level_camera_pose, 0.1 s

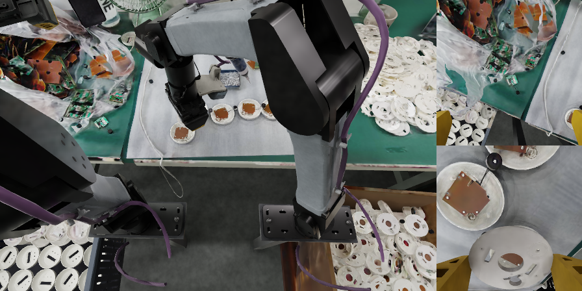R -74 493 337, 0 100 2, 50 1 -87, 58. L -327 246 329, -17 88 45, 92 -1 38, 93. Camera 768, 0 89 45, 100 0 0
R481623334500600502550501413058 L418561332483588545592499538093

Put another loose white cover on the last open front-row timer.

R479625331501600499548499412046
